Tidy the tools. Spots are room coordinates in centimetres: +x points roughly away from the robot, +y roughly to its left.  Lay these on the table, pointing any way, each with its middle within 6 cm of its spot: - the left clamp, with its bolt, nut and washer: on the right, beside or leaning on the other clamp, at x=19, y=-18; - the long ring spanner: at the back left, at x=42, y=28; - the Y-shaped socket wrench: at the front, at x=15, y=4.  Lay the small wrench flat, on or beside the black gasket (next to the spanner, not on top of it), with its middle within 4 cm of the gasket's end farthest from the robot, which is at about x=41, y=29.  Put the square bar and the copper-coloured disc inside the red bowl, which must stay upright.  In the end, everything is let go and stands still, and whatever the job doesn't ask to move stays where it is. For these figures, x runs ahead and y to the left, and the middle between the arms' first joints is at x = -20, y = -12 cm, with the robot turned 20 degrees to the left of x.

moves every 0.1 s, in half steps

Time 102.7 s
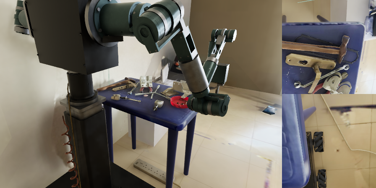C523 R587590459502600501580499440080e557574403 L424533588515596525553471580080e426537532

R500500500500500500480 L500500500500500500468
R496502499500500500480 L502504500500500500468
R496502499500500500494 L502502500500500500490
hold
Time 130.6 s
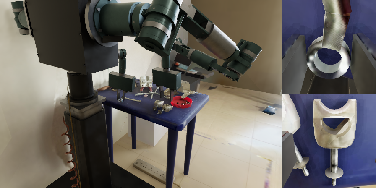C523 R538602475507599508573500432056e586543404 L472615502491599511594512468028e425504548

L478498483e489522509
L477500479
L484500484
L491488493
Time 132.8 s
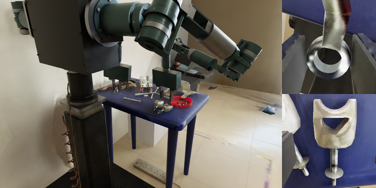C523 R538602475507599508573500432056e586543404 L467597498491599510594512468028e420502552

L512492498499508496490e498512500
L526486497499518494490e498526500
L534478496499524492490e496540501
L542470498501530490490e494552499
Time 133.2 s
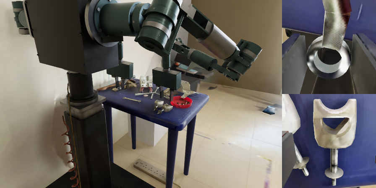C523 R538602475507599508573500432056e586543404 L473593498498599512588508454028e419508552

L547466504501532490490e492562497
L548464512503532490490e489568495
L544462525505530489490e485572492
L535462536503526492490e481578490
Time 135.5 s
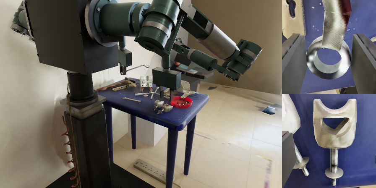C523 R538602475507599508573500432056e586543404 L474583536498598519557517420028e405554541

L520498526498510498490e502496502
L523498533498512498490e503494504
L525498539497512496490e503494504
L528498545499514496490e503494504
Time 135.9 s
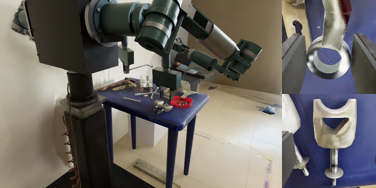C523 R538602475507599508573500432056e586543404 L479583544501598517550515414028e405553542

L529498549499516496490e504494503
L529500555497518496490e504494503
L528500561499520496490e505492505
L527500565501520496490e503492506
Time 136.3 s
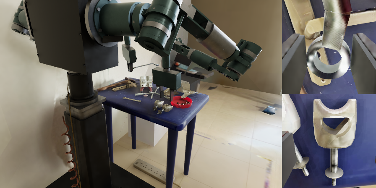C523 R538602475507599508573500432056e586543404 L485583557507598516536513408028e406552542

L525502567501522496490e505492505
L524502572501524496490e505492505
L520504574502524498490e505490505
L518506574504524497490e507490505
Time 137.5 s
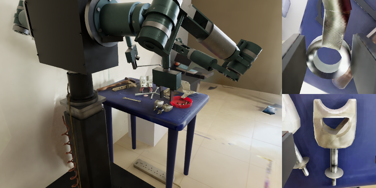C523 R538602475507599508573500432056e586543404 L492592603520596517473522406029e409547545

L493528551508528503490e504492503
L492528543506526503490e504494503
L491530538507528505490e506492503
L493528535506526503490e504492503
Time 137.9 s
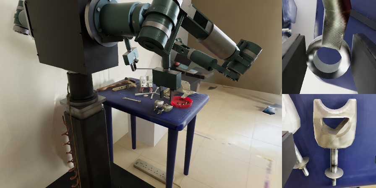C523 R538602475507599508573500432056e586543404 L490599613521596518452526416029e410545546

L492526529504524503490e504494503
L493524525504522503490e504494501
L495524521504520503490e504496501
L494520515504516503490e502496502
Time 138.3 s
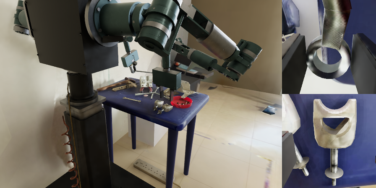C523 R538602475507599508573500432056e586543404 L488604618521596518438528426029e410544547

L495518511504514503490e500498502
L497514510502512502490e502496502
L497510506500508500490e502498500
L499504504500504500490e500500500
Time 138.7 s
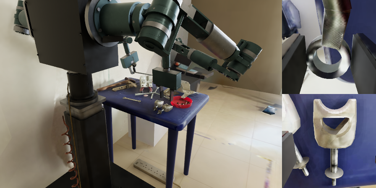C523 R538602475507599508573500432056e586543404 L487607620521596518432528432029e411543547

Le500498500
hold
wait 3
L500508500
L500518500
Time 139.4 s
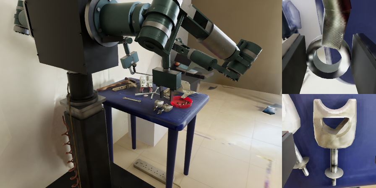C523 R538602475507599508573500432056e586543404 L487608620522596518432528432029e411543547

L500524500
L500528500
L500528498
L500516498
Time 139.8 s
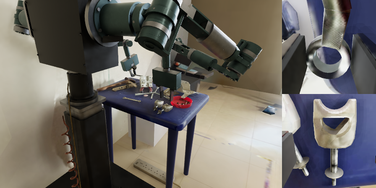C523 R538602475507599508573500432056e586543404 L487613620522596518432528432029e411543546

L498514500
L500518500
L500516498
L500510500
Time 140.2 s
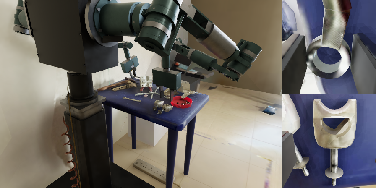C523 R538602475507599508573500432056e586543404 L487616620522596518432528432029e411544546

L500506500500500500514e493498507
L498502500500500500511e491500507
hold
hold
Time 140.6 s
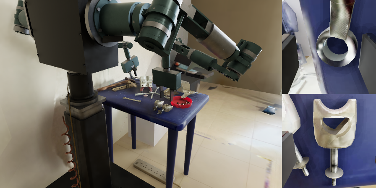C523 R538602475507599508573500432056e586543404 L488616620522596518432529432040e410543547

hold
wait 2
L498492498
L497484496
L497478496502500500494
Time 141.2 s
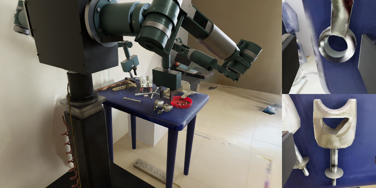C523 R538602475507599508573500432056e586543404 L488614619523596518432529432037e410544547

L496474497500500500494
L496474499
L498474500
L500472500
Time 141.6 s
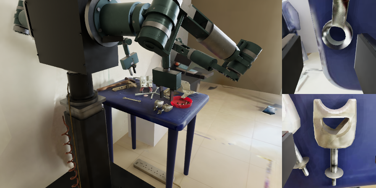C523 R538602475507599508573500432056e586543404 L487608619522596518432528433034e408545547

L500472500
L500474500e490494513
L500482502e488492514
L499486504
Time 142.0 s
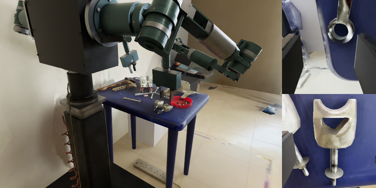C523 R538602475507599508573500432056e586543404 L487604619522596518432528432034e407544549

L498492502
hold
hold
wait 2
L503496496e500500498
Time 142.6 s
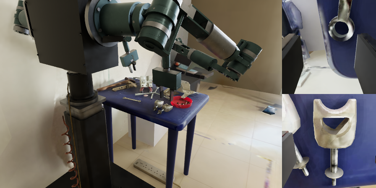C523 R538602475507599508573500432056e586543404 L487603619522596518432529432034e407544549

L516488486500498498500e504500497
L529480472499494496500e504498497
L541470456497492494500e506496497
L553464441497492494500e509494495
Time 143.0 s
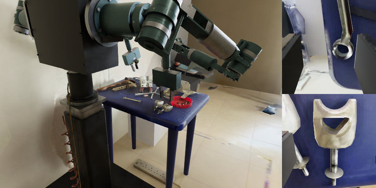C523 R538602475507599508573500432056e586543404 L494597611525595518437530428034e408543549

L559462424495490495500e513494492
L562462403493490493500e513494492
L562466385491490495500e513494490
L553474368490492499500e517492490
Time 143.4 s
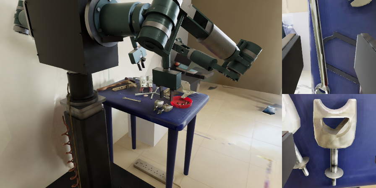C523 R538602475507599508573500432056e586543404 L507590588527595514445527421034e411542547

L545482355488494502500e515494488
L534492344488494504500e517494488
L517502338489494508500e515496488
L499514339489494511500e514494486
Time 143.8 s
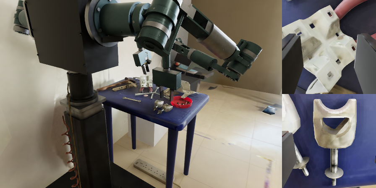C523 R538602475507599508573500432056e586543404 L513589554523597506449517415034e414540544

L483522343492494515500e514496486
L469528353494496517500e514496486
L458532366494498517500e512498486
L451532387496496517500e511498489
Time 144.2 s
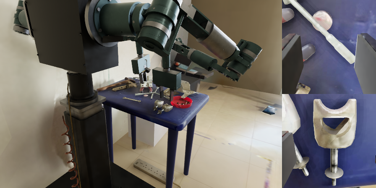C523 R538602475507599508573500432056e586543404 L506595523510599501452506413034e417539541

L452528408498496516500e511498489
L456524427500498514500e511498491
L465518450501498510500e507498493
L480510472501500506500e503498496
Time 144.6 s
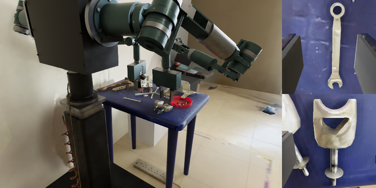C523 R538602475507599508573500432056e586543404 L497600508501600500453501412034e419539540

L493504491e502500498
hold
hold
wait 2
L494506501500500500495
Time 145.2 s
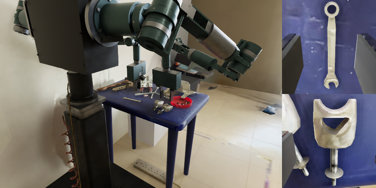C523 R538602475507599508573500432056e586543404 L497600507500600500453500412032e419539540

L490512503500500500495
L487518506
L483522508
L483522508e486498518
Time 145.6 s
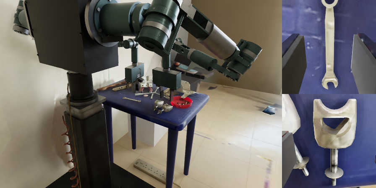C523 R538602475507599508573500432056e586543404 L493604508500600500453500412030e416541541

L483522508e486494520
L489512508
L491512505
L485520506
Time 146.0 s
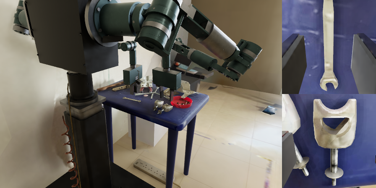C523 R538602475507599508573500432056e586543404 L491608510500600501453500412030e413542544

L483524508
L485522506
L487518506
L490520503e493498507
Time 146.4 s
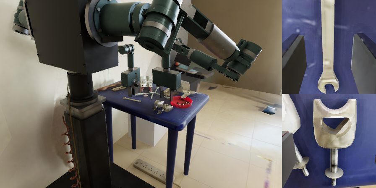C523 R538602475507599508573500432056e586543404 L488612511500600500453500412030e410544545

L494526503e497498504
L497528504
L498518500
L498518500
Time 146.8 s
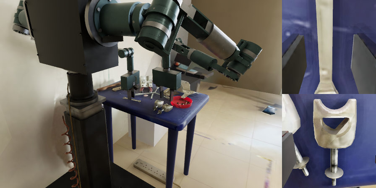C523 R538602475507599508573500432056e586543404 L487617511500600500453500412030e409544545

L500522500
L498518500
L498510500
L500504500
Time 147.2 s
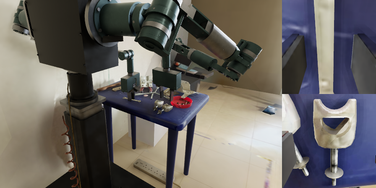C523 R538602475507599508573500432056e586543404 L487619511500600500452500412030e409545545

hold
L500502500500500500470
L500502500500500500470
L498502500500500500492
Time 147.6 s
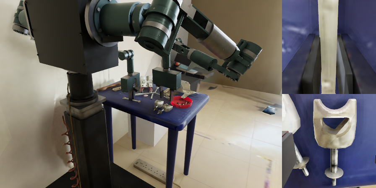C523 R538602475507599508573500432056e586543404 L487619511500600500452500412009e409545545

L498500500500500500492
L500500500500500500492
L500494500
L500488500
L500480500
L500474502
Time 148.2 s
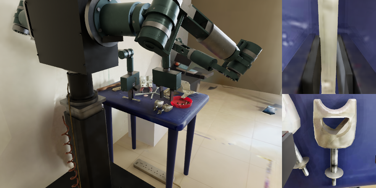C523 R538602475507599508573500432056e586543404 L487617511500600500452500412009e409544546

L502472500e508478511
L502482500e507482509
L501482504
L500476502
